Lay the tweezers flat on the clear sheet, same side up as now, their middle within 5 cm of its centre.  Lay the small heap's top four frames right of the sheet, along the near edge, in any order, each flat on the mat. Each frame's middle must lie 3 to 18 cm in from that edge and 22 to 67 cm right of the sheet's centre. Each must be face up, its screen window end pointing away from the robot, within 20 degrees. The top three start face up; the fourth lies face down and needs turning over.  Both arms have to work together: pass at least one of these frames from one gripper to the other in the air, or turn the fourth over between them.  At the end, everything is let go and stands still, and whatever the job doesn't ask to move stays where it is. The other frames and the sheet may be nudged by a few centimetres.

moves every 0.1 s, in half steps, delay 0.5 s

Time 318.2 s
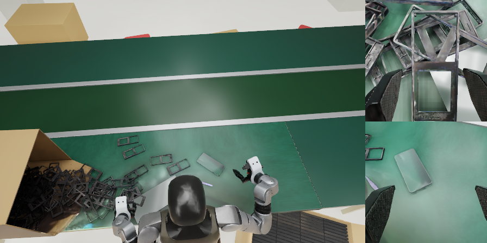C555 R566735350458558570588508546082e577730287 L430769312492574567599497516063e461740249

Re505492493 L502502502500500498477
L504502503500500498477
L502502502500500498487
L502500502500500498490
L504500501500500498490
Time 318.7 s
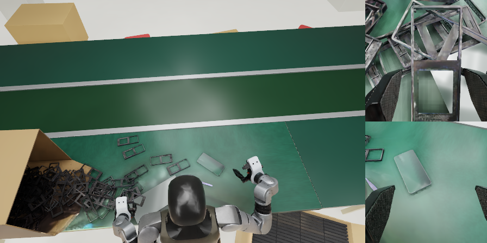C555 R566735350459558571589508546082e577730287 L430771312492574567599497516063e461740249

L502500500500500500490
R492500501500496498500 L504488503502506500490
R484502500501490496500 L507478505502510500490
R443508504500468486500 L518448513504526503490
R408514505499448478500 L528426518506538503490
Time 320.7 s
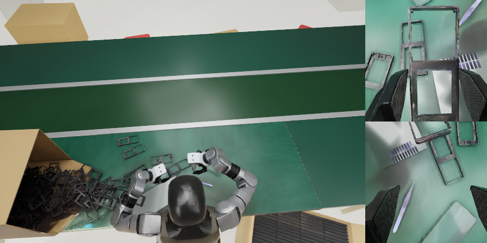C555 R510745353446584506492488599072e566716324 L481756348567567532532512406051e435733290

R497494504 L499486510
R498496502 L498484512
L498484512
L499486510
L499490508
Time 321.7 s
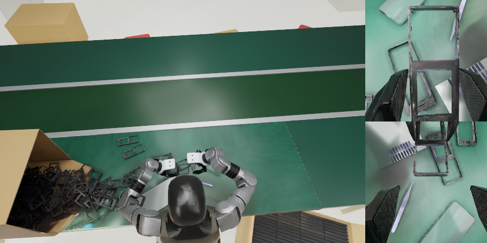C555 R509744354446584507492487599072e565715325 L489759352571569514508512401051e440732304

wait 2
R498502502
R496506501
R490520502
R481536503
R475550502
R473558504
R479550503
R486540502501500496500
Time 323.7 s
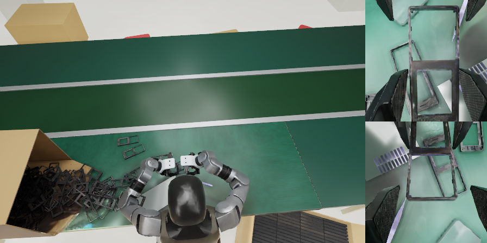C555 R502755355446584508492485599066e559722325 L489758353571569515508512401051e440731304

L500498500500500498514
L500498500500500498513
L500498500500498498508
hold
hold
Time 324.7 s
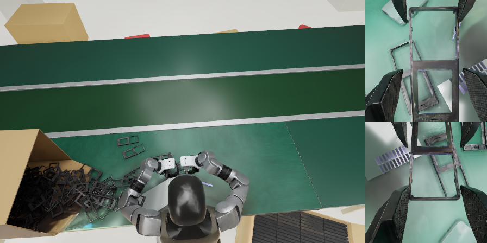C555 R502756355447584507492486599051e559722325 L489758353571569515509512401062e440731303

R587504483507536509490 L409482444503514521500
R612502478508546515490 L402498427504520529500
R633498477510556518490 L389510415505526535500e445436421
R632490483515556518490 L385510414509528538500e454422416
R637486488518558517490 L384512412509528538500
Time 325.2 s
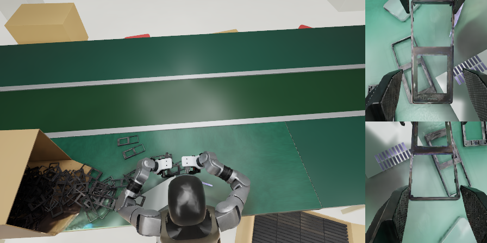C555 R505757354447584509496487599051e562723322 L483755351569571514508512401062e436729301

R643486491520560517490 L387510417511528536500
R647488491520560515490 L399504434511526532500
R653492490518560515490 L406502452514522528500
R656496487514560512490 L436496478513514520500
R657502479512560514490 L459494492508508513500e501476490
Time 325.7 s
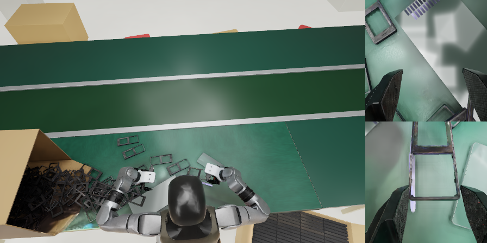C555 R533762347448580531537488592051e577727296 L457758332550587504490510401062e425717285

R658506473508560513490 L479494505505504507500e500480502
R658510469508562515490 L486500500
R659512465506562515490 L494502499
R659514463506564515490 L494504497
R653512466506560515490 L492502497
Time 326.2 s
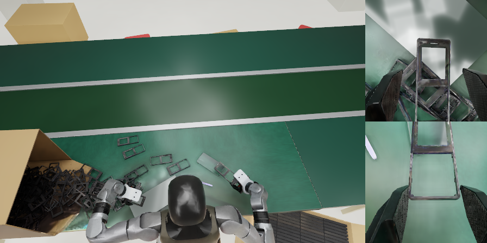C555 R566762343462570561576487563051e576728271 L440760318533594501472511405062e424706273

R647512465504558515490 L492502497
R612510470502544510490 L494502497
R577510473501530508490
R539506482499514504490
R518502488
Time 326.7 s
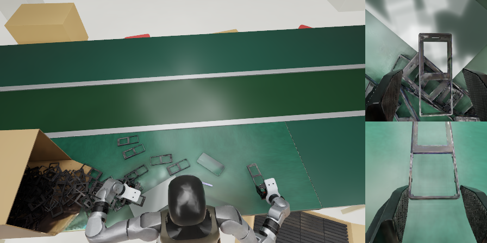C555 R601765337488563577598494520051e574730269 L438759318531595502470512405062e423704273

R505498493
R503494496
R502496498
R502496498
R503498496
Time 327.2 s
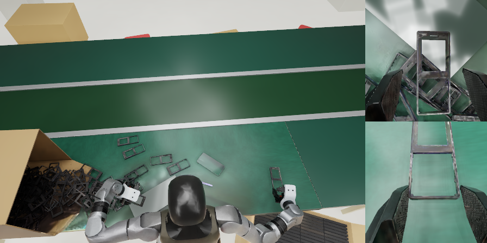C555 R619767333504560580600503493051e577729276 L437759318531595502471511405062e423704273

R501500496
hold
hold
hold
hold
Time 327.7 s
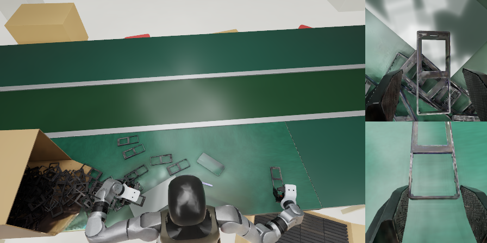C555 R620767333505560580600502493051e577729276 L437759318531595502471511405062e423704273

R500508500 L492502503503500496500
R500516500 L481504507503502492500
R500536500 L455512516507504483500
R500552498 L435522515508506475500
R499550496 L445542500501504480500
R499540494 L464558483494504489500
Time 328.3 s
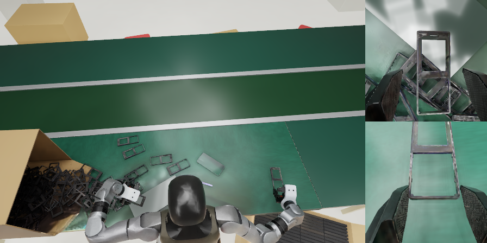C555 R620767333504560580600501493051e577729276 L437759318531595502471511405062e424705274

R499526496 L481552477492504499500e506520527
R499520496 L490540486493502503500e503504519
R496512499 L494528485493502503500
R496508501 L499522490
R496506501 L501514494
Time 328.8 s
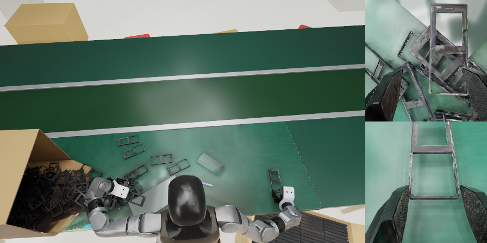C555 R620774333505560580600502493051e577730280 L428762324544589510472524407062e424714281

R496506501 L501508496
R496506501 L503504496
R496504501 L503504496
R498504502498498500514 L503504496498502502478
R498502502500500500513 L500504498498502502478
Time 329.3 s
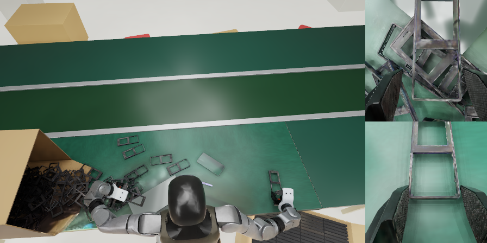C555 R620776332505560580600501492051e577730282 L426769322544589508471522407062e425717285

R498502500500500500508 L500504498498502500488
L500502498498500500489
L501502496498500500489e498490500
L501500496498500500490e498490500
R500488500 L504488501504498499490
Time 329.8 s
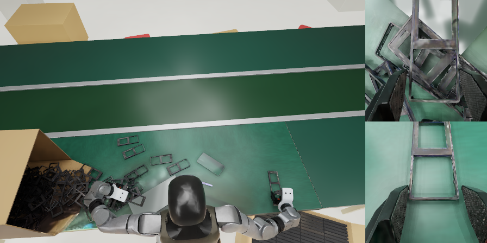C555 R620777332505561579600501493058e577730282 L426769322544590507471522407052e425717285

R500476500 L507478507508494497490
R493454509501502504500 L515448520521486497490
R484438516501504508500 L527424538531480495490
R447444541499508520500 L557432563533480493490
R418458563499512532500 L586452592538480489490
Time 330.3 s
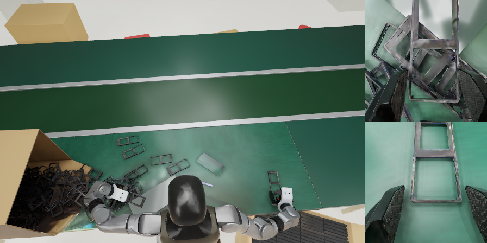C555 R619777333504560580600501494062e577730282 L426770321544590505470520407051e425715285

R391470581498514542509 L607472609538478489490
R380474583495516548509 L613486612535476493490
R370474588495516550506 L618492615533476495490
R369476582491516549500 L614502606529474498490
R373478580491516549500 L610506601526474500490
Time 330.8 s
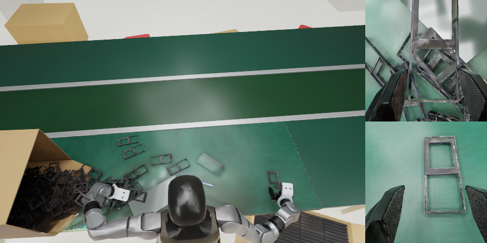C555 R614768337502562579599508491062e576731277 L431760325543587522481532407051e423705278

R375480577489516549500 L605508598526474502490
R375482577489516549500 L603506598528474502490
R365476581494512552500 L600504600530474502490
R362470589496512552500 L602502604532474503490
R367468590497514550500 L597502607532472505490
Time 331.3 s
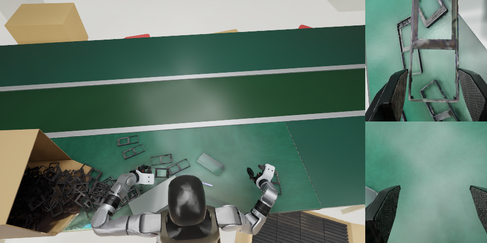C555 R587762357490562578588542478071e568738290 L458757350544574551500557418051e425714284

R373470590495514548500e415482554 L595500607532472505490
R376472589495516546500e426480538 L595498609534472505490
R382470586498514542500 L581496597532476505490
R389466583499510536500 L569494583527480506490
R427476556499506522500 L540490555521488505490
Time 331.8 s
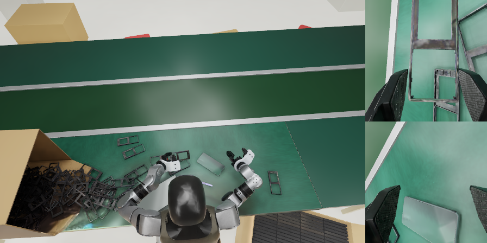C555 R559758376477560576562570464071e552740311 L486758372537560571517571432051e442732303

R446482535500502512500 L522486532516494504490
R467484517 L508482515512500504490
R472478514506494499500 L517476509510504501490
R476476511507492497500 L521472507510506501490
R476476511507492497500 L519472507510506501490
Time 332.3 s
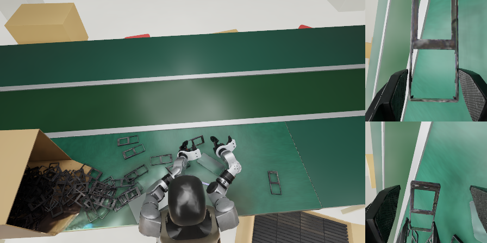C555 R536754393468555577530583454071e536736320 L506760391523546586529581449051e468735316

R476476511507494497500 L521472505510506499490
R476476511506494499500 L521472505510506499490
R483482508506494499500 L516478502508504501490
R490490502 L512484502506504501490
R494494501 L506490501
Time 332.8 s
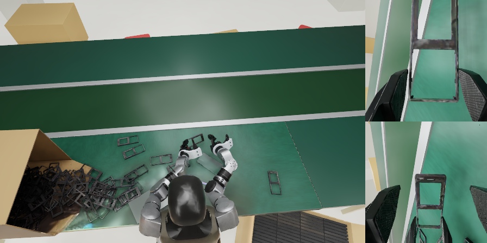C555 R533755395467555577525584451071e535735321 L505761394519545587529582451051e472733317

R496496501 L502496500
R498496502
hold
hold
hold
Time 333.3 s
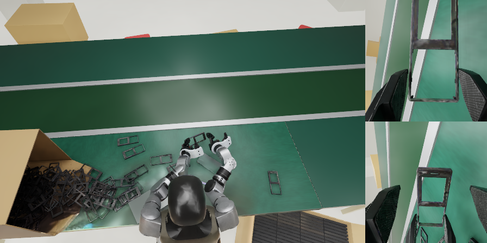C555 R531752396466553578527585454071e534735321 L507758394521542588528584453051e472733318

R498502502
R495504503500502500500
R488514514498504500500
R482526524496506497500
R475536531494506497500
R473540534494508497500
R480534527494508497500
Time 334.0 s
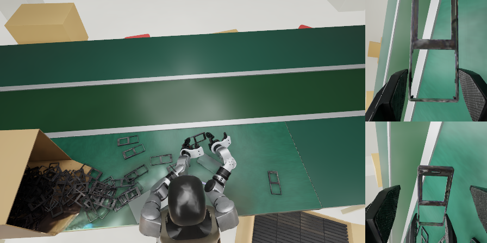C555 R530751397465552578527585455071e534734322 L507758394522541589528584454051e472733318

R487528518495506495500
R499516510497504495500
R501508504
R504504501
R504502501
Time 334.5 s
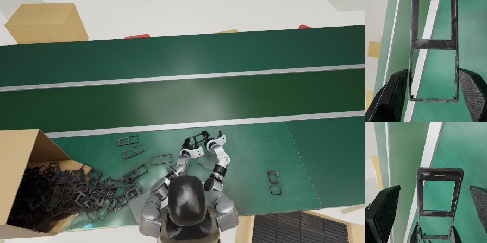C555 R524756402467553578525585453071e533733323 L507758394522541589528584454051e472733318

R502502500500500498468
R502502500500500498468
R502502500500500498481
R502500500500500500490
R502500500500500500490
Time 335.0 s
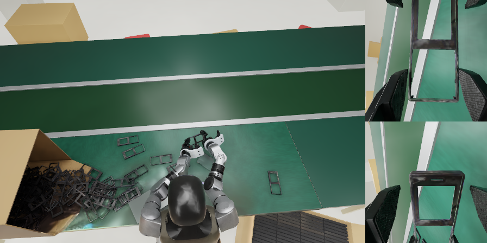C555 R523759404469554578525584451071e533731324 L507758394522541589528584454051e472733318

R502500500500502500490
L500502500498500500514
L500500500498500500513
L500498500500500500508
hold
hold
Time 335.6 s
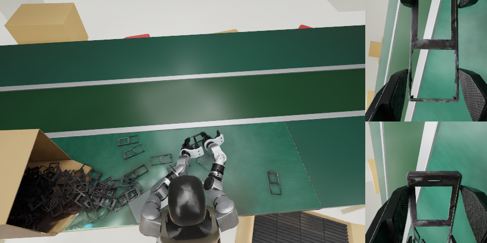C555 R523759404469555578525584451051e533731324 L507758395521541589528585455051e472733318

hold
L499492490
R500502498500498500490 L499488480
R518504485495490493490 L485482449496498501500
R537506471492480487490 L470478427490496502500
R573512442484466473490 L438482412480492501500
R595516421479452465490 L417490407470488500500
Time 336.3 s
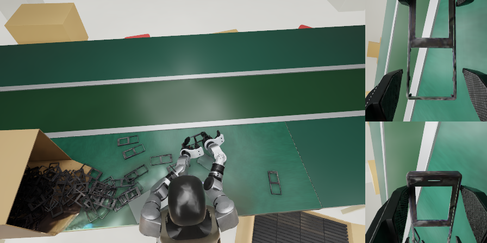C555 R523759404470555578525584451051e533731324 L507758394522542588528584454062e471733317

R607518405476442460490 L395500404462484500500
R606522398472438459490 L390504399458484500500
R603530392468436459490 L388508396456484499500
R605534390466438459490 L388510394456482498500
R612542385462440456490 L388510394456482498500
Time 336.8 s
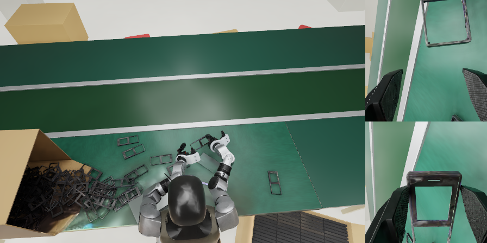C555 R533759398468563571541577451051e541730324 L499756381518550585528580447062e462736313

R618542384462442454490 L386512394454482497500
R628538388465442452490 L386508398456482498500
R633534390467442451490 L387506402458482498500
R630526398469444453490 L388502407460484498500
R625520405472446455490 L386496412462484498500e467460394
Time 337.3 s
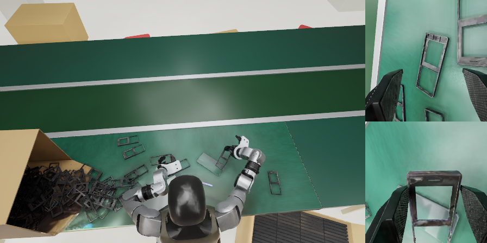C555 R561760379467584544582548468051e565719323 L473757359506575565534560428062e442730306

R600514428479462465490 L401492431470486500500e480462414
R574506450487474476490 L410488450477488503500
R542500476494488487490 L441486477490492502500
R528498486497498492490 L465490491496494501500
R520496491501504494490 L482492499
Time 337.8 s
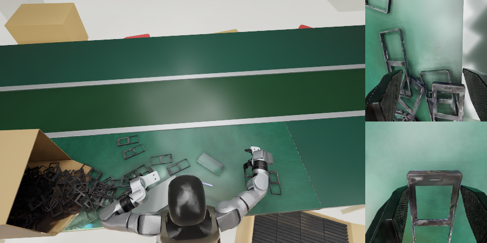C555 R588766357487598512599513503051e574708318 L447761334499594533545530416062e427721287

R517496494501504496490 L484498496
R517496494502506498490 L486500496
R517494496502508498490 L486500496
R512496498 L488500496
R511496496 L489500494
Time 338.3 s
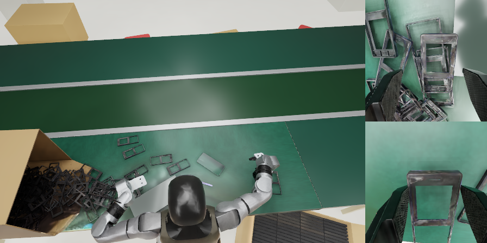C555 R597768349498600502598501520051e577708315 L434760325497598520550519415062e425716275

R507498495 L490498497
R503500496 L494500497
hold
hold
hold
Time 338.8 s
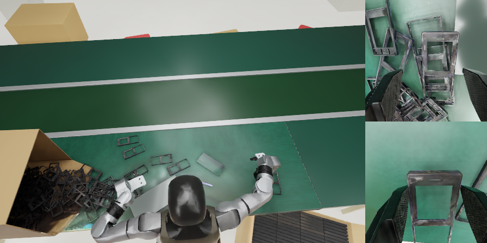C555 R599767349499600503598501519051e577708314 L433760325497598520550519415062e425715275

R500508500 L500508500496500499500
R500516500 L502516500492500499500
R500536502 L508538503484498498500
R500550502 L512556502477496495500
R502544500 L510558498477496495500
R506528499 L506552489480496497500e502506525
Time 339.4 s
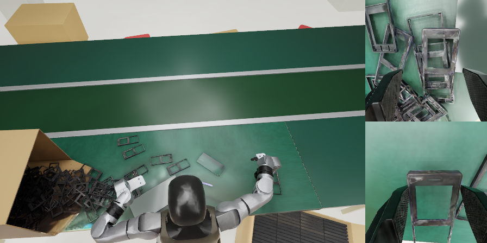C555 R599767348499600503598500518051e577708314 L433759325496598519551518416062e425715276

R504516499 L501538490490498501500e502502512
R502514500 L503532492
R502508500 L503524496
R500504500 L504518499
L504510501
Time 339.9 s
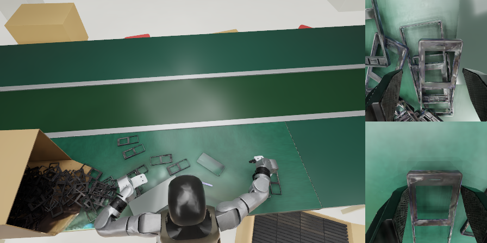C555 R599775348498600503598501518051e575712316 L434767327499600509553508415062e425718282

L504504501
L504502501
L504502503
R500500502500500500514 L504502503500502500477
R500500502500500500513 L502500502500502500477
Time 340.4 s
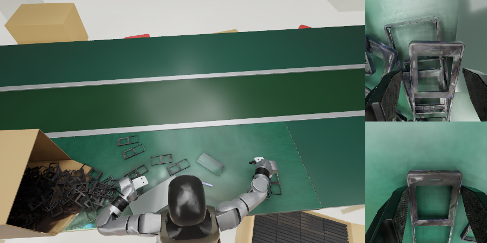C555 R600777348499600503599500517051e574714316 L434772325498600505554505416062e425719283

R500500502500500500508 L500500502500502500488
L500500502500500500490
L500500500500500500490
L500500500500500500490
L502496500497500495490
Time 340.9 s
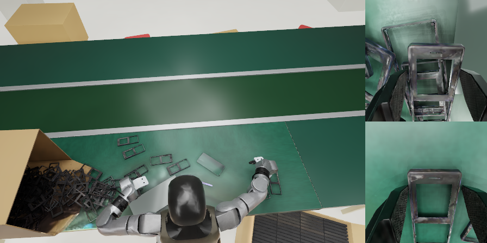C555 R600777348499600503598500517058e574714317 L435773325499600505553505416052e426719283

L502494500493502491490
L506480499478504472490
L510468498464506458490
L512462498459508449490
L513466492455508449490e502466553
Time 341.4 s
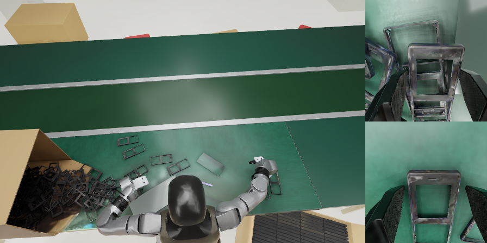C555 R600777348499600503598500518062e574714317 L435773326499600505553505415051e426719284

L520476491463506460490e503464547
L528484490472504472490
L538494487479500481490
L543488498484500485490
R500488500 L553470512489496492490
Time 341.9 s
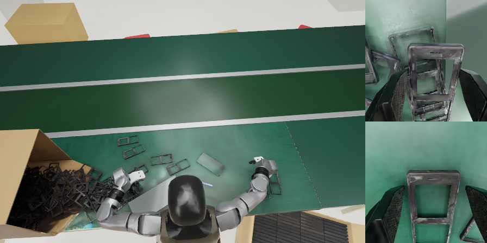C555 R600777348499600503598500518062e574714317 L436767328521597487547478415051e426716289

R500476500 L560454521491494495490
R488456502505496497500 L573458539490476486490
R475444504511494496500 L583470557488460474490
R428454520530480486500 L595484583488436460490
R388470536547470481500 L600484606491422454490
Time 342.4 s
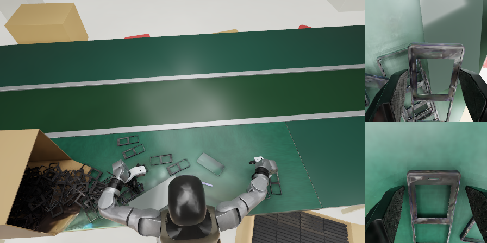C555 R600777348500600503598500518062e575713316 L442763329536589471539458418051e427711298

R349468552566458475510 L605480621493414448490e554526557
R338450571581454470510 L603478626494412447490e559526549
R342442570586454464505 L605476627494414445490
R355440563585456460500 L605476625494414443490
R361448552583456458500 L601474624494414445490
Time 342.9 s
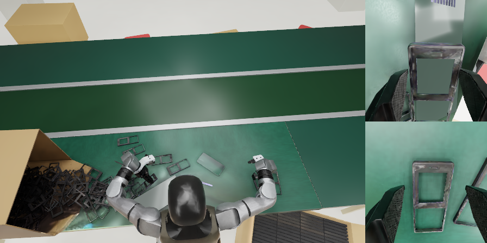C555 R596770348509599511596489524062e580710308 L460757341555580477550446432051e433711309

R359456548581456455500 L601470626494416443490
R350460546581454457500 L597466626496420445490
R344464542579452457500 L589466624500422447490
R351472535575454459500 L561470596500440462490
R356476529571456460500 L534474570502456474490
